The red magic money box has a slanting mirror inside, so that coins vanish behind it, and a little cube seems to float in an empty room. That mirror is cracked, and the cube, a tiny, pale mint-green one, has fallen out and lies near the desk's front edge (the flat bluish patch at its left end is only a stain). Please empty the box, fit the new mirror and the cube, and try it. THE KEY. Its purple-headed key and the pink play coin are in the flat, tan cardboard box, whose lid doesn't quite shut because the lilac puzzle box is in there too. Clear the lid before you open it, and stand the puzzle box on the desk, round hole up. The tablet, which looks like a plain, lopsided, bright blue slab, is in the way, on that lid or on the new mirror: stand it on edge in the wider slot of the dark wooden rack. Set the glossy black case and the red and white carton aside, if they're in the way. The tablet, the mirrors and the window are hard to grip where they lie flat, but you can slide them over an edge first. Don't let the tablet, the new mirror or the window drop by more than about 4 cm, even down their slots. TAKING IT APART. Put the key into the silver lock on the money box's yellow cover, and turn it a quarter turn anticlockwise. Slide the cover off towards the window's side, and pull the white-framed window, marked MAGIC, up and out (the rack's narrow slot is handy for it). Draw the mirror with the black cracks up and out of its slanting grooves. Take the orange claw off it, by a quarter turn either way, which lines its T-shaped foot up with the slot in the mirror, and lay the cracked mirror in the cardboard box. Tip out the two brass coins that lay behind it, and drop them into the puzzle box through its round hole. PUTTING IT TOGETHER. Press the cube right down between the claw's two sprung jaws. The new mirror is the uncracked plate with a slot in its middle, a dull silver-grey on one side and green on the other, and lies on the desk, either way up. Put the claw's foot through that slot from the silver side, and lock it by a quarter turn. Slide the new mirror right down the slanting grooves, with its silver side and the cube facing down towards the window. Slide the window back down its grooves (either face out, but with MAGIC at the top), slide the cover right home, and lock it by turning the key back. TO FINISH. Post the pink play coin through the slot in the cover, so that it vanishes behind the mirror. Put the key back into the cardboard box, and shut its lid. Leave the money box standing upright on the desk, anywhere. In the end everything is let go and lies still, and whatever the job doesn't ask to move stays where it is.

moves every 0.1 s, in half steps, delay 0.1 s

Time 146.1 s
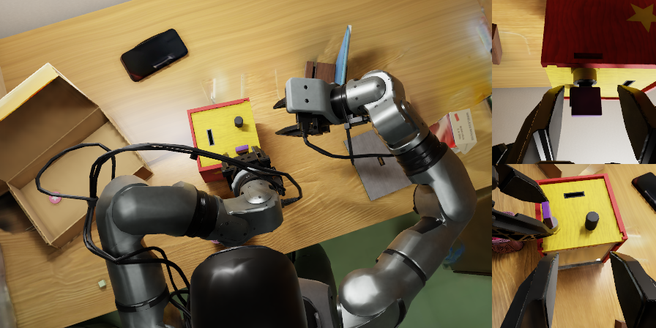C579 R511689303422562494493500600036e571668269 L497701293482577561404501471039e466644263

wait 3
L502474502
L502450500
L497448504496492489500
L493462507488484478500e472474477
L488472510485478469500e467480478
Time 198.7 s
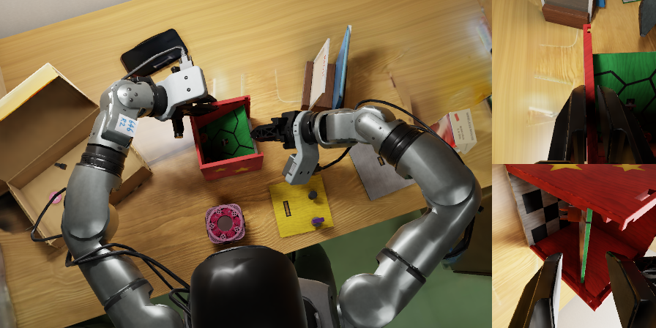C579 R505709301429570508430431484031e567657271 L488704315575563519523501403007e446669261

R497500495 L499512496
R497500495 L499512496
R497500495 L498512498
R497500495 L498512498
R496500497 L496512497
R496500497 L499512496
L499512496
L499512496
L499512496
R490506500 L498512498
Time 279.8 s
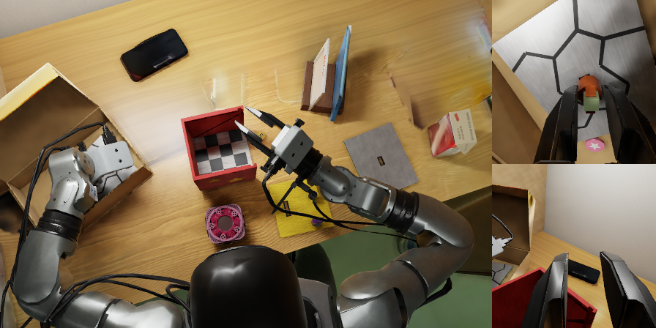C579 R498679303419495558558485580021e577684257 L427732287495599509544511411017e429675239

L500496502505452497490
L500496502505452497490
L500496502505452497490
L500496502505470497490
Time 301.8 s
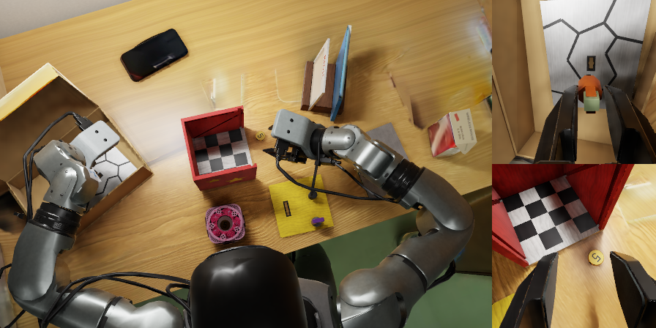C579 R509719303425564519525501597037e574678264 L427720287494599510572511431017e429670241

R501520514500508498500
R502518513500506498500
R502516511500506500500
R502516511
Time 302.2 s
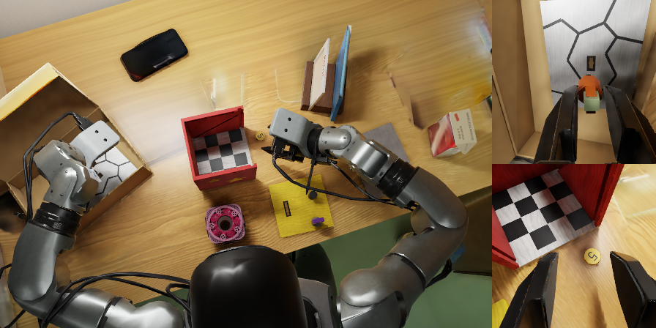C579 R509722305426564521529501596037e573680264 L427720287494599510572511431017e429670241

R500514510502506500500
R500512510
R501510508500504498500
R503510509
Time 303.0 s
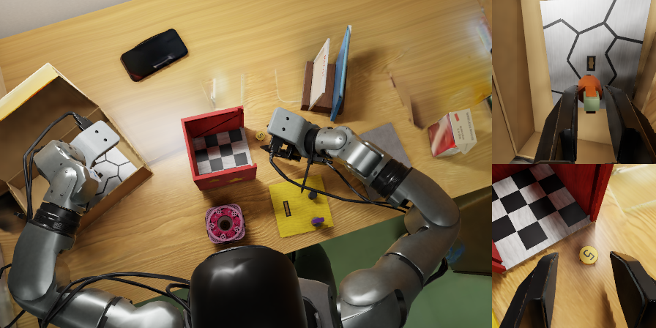C579 R508726306427564524532501595037e572683264 L427720287494599510572511431017e429670241

R501508506
R501508506500504498500
R501508506
R501510506
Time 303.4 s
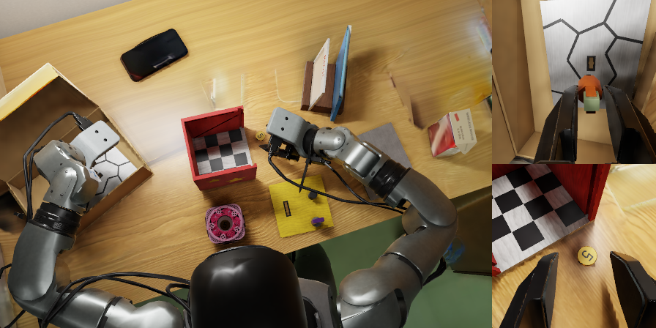C579 R508728307428564525533501594037e571684264 L427720287494599510572511431017e429670241

R501508508502504500500
R501508508
R501504506
R503502505
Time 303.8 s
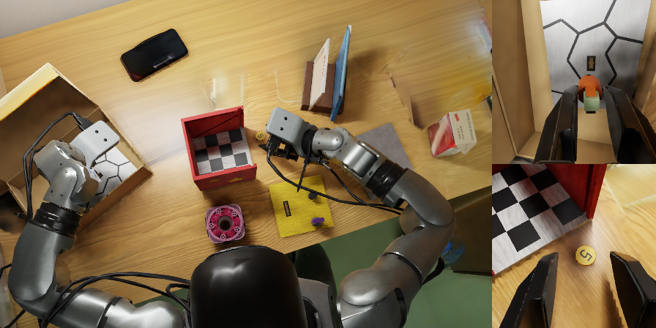C579 R508729308428564526535501594037e570684264 L427720287494599510572511431017e429670241

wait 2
R502504502
R499506504
R497508504
R495508503
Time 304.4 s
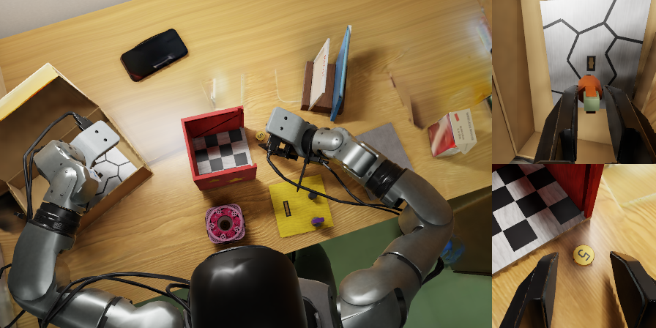C579 R508730308428564526535501594037e570685264 L427720287494599510572511431017e429670241

R497506504
R497506504
R497506506
R495506505
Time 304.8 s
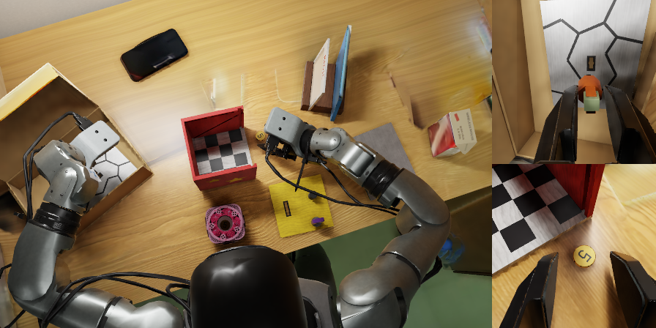C579 R507731308428564526535501594037e569686265 L427720287494599510572511431017e429670241

R495506505
R495504503
R495504503
R497504504
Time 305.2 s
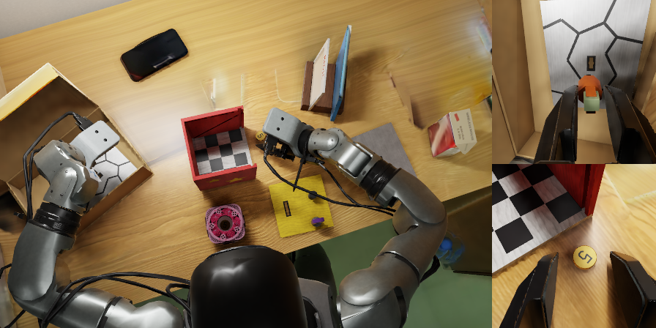C579 R506733309428564526535501594037e568687265 L427720287494599510572511431017e429670241

R497506504
R497506504
R497506504
R498508502
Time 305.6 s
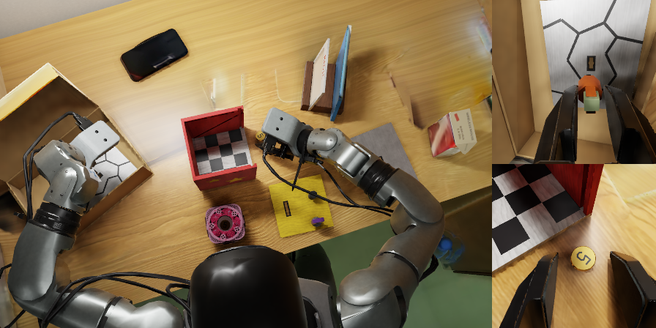C579 R506734309428564527536500593037e567687265 L427720287494599510572511431017e429670241

R500508502
R500508500
R500508498
R498508498
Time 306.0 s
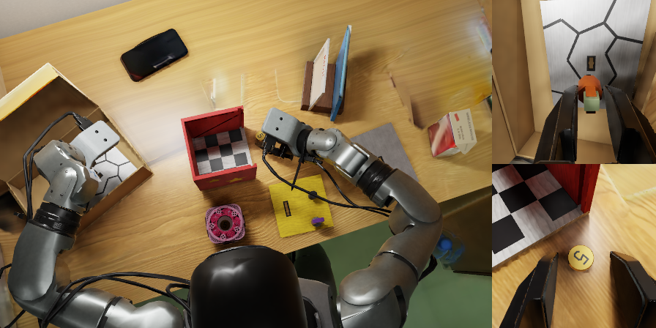C579 R506735310428564528536500593037e567688265 L427720287494599510572511431017e429670241

R498510498
R500514498
R503516496
R500500500500500500500
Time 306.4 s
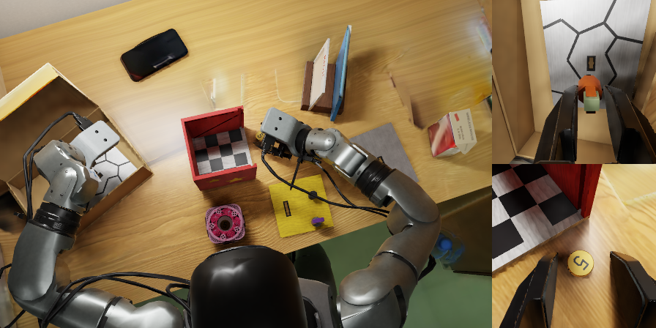C579 R505735310427562528535499594037e566688265 L427720287494599510572511431017e429670241

R500500500
hold
hold
hold
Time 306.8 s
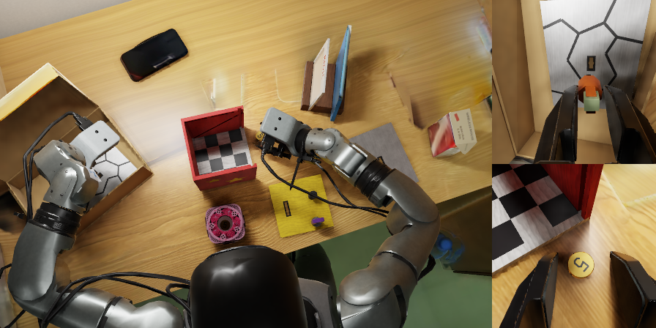C579 R505735310427562528535499594037e566689265 L427720287494599510572511431017e429670241

R502502500500500500463
R500502500500500500463
R500502500500500500478
R500502500500500500482
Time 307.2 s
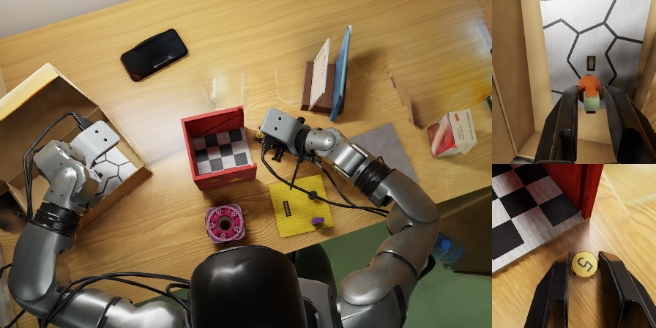C579 R505735310427562528535499594019e567688265 L427720287494599510572511431017e429670241

R500502498500500500482
R502502500500500500482
R500502498
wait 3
R500472498
R500442498
R502404486500496500490
R500380476501490504490
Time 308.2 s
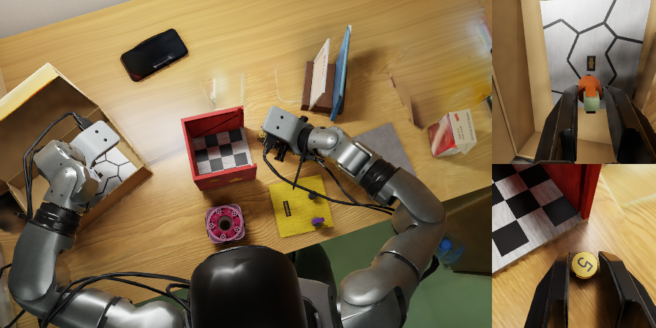C579 R506730310428564527535499594019e569685265 L427720287494599510572511431017e429670241

R505376458501482504490
R509378449499478504490
R502396443499474504490
R494414442499474506490
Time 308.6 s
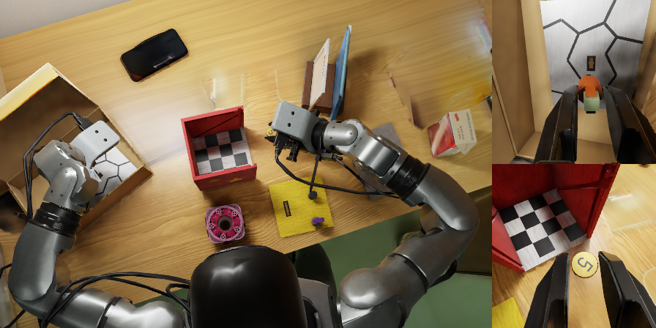C579 R510708303426564521525497597019e576673264 L427720287494599510572511431017e429670241

R487442449499478506490
R487458459501482504490
R484470467502486502490
R485476471502488502490
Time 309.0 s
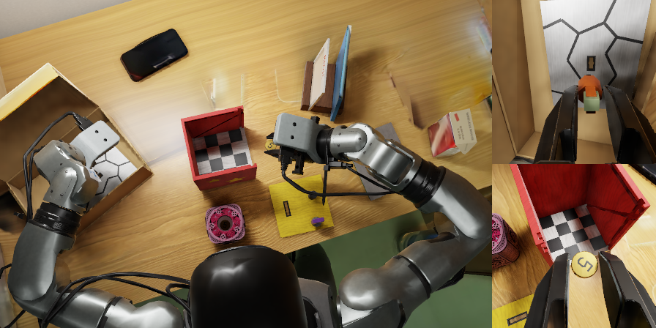C579 R508701295423563512514498599019e578668262 L427720287494599510572511431017e429670241

R487480471500488502490
R488482474500488502490
R486480473502488502490
R489484480502492502490
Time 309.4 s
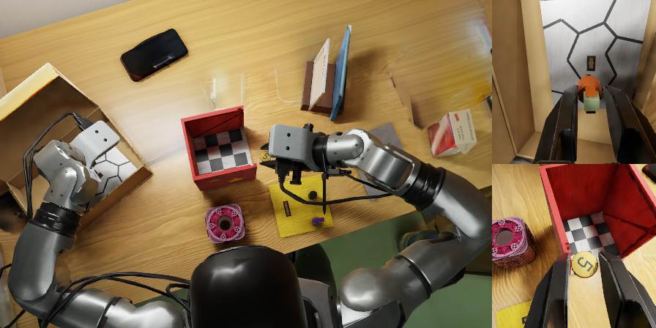C579 R505698289422562505505498600019e578667262 L427720287494599510572511431017e429670241

R489490480502492502490
R489494482502492502490
R486494477502490502490
R482496474500490502490
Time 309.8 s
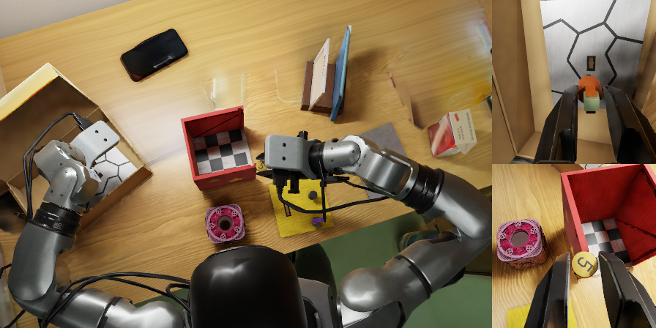C579 R504697285422562501500498600019e578667262 L427720287494599510572511431017e429670241

R485496479500492502490
R487502479500492502490
R485506479500490500490
R482510476500490500490
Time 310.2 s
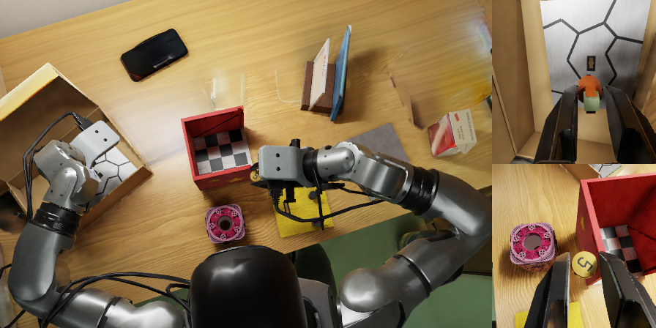C579 R501697281422562495493499600019e577667263 L427720287494599510572511431017e429670241

R484512477500490500490
R485514479502490500490
R483516481502492500490
R483518481500492500490
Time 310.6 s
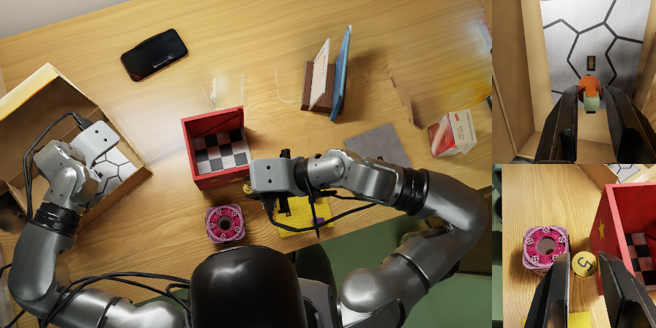C579 R498700275422562489486499599019e575670265 L427720287494599510572511431017e429670241

R485520481500492500490
R487522483500492500490
R485522483500492500490
R485522481500492500490
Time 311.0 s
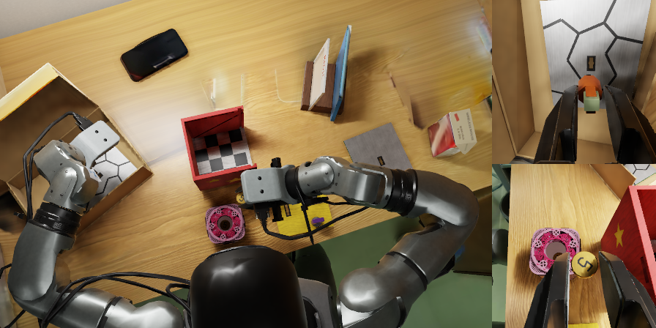C579 R496703272423562485481500598019e573672267 L427720287494599510572511431017e429670241

R485522481500492500490
R488518486502494500490
R486518485502494500490
R486520485500492500490
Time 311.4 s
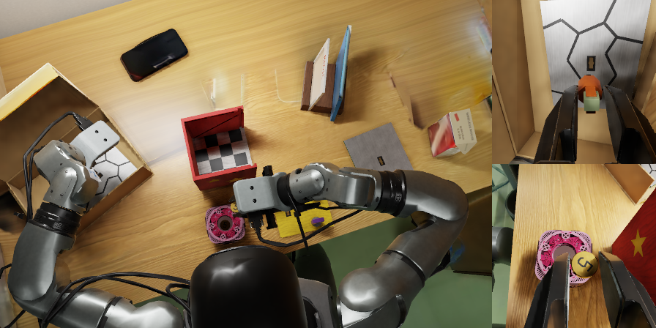C579 R493707268424562481476499597019e571675268 L427720287494599510572511431017e429670241

R485522483500492500490
R488522486500494500490
R488520488500494500490
R490518490
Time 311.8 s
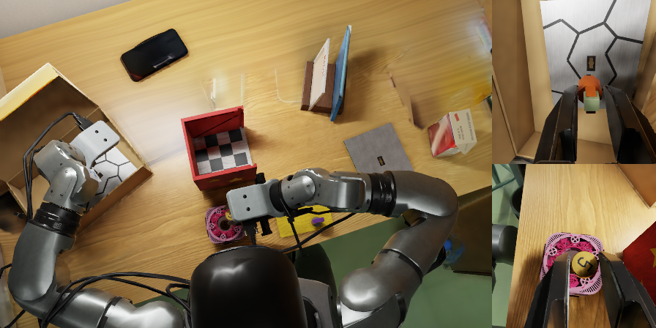C579 R491710265425562478471500596019e569678269 L427720287494599510572511431017e429670241

R490516490500496500490
R492516490
R492514490500496500490
R491512492
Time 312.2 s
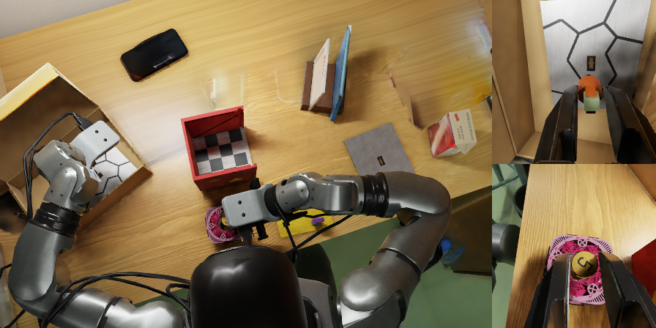C579 R489713263426563475468500595019e567680269 L427720287494599510572511431017e429670241

R491510494500496502490
R494508497
R496508497
R498508498
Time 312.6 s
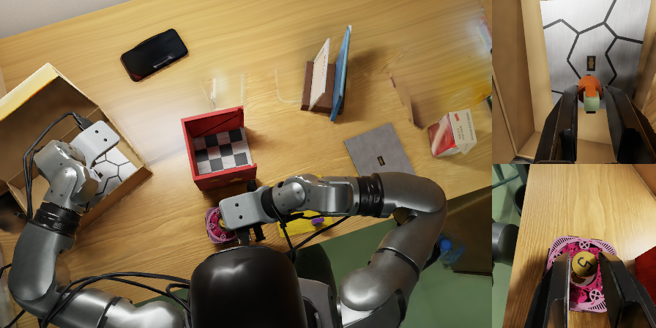C579 R488715263426563475467499595019e566681269 L427720287494599510572511431017e429670241

R498508498
R498508500
R498508500
R498508498
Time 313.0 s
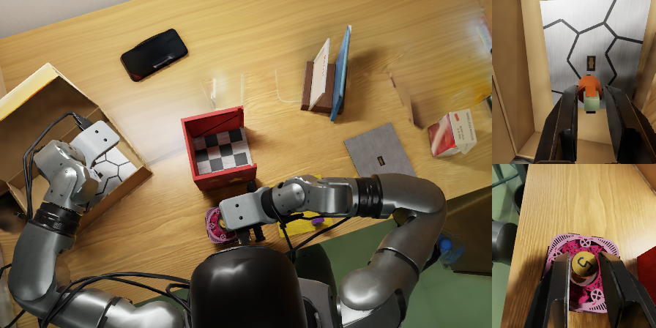C579 R488716263426563475467499595019e566682269 L427720287494599510572511431017e429670241

R498510498
R498510498
R498508498
R498508498
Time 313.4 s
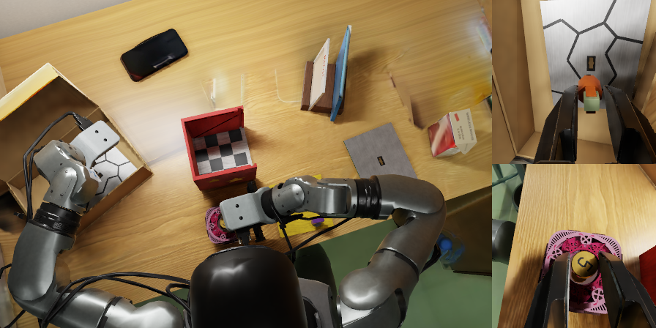C579 R488718263426563475468499595019e566683268 L427720287494599510572511431017e429670241

R496508497
R496508497
R498506498
R498504498
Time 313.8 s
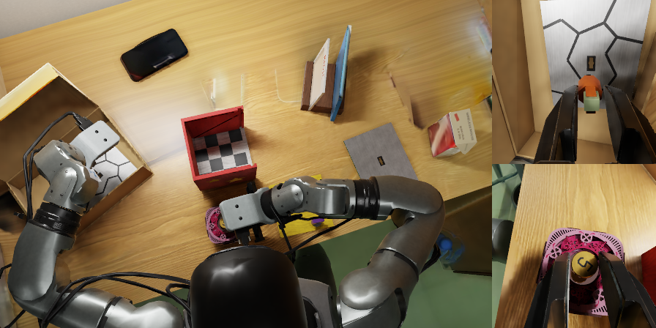C579 R488719263426563475468499595019e566683268 L427720287494599510572511431017e429670241

hold
hold
hold
hold
hold
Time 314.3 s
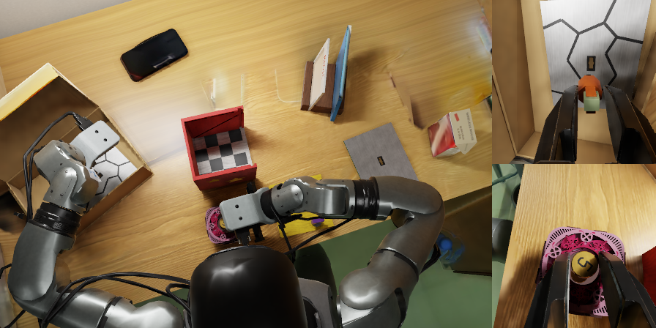C579 R488720263426562475467499595019e566684268 L427720287494599510572511431017e429670241

hold
hold
R500500500500500500520
R500500500500500500520
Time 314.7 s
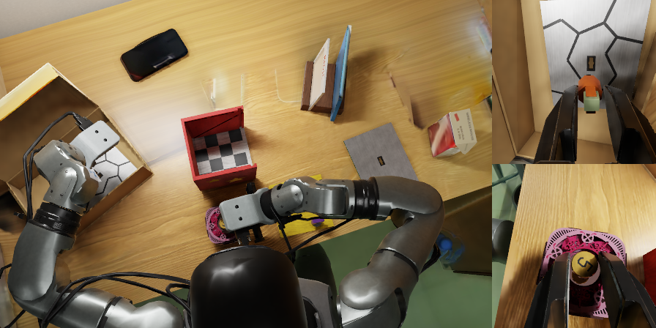C579 R488720262426562475467499594022e566684268 L427720287494599510572511431017e429670241

R500500500500500500515
hold
hold
hold
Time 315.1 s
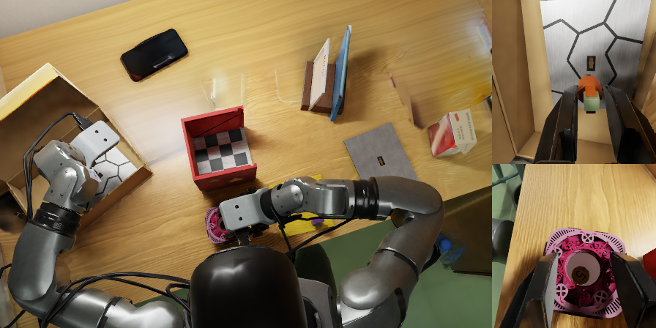C579 R488720262426562475467499594037e566683268 L427720287494599510572511431017e429670241

hold
R508476501
R515452505
R523458506500506498500
R525480507498512498500
R529496507498516498500
